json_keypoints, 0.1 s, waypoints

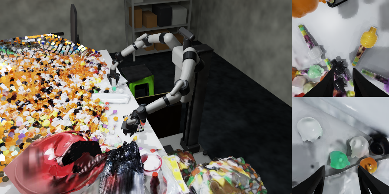R 441 -411 68, 8 23 -97, 100 4 9, 47. L 522 263 75, 7 -19 -98, -85 50 -16, 26. Camera 868 1480 1242, -30 -77 -56, -93 36 0
{"right": {"points": [431.1, -438.0, 184.1, 407.3, -412.2, 64.6, 474.1, -409.7, 70.7]}, "left": {"points": [514.1, 285.5, 193.1, 503.0, 274.3, 71.9, 541.8, 251.6, 79.0]}}

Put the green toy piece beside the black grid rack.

{"right": {"points": [427.3, -439.5, 173.7, 407.7, -407.2, 54.8, 475.0, -415.8, 60.9]}, "left": {"points": [533.7, 268.4, 197.0, 520.4, 259.2, 75.7, 566.4, 245.2, 81.3]}}
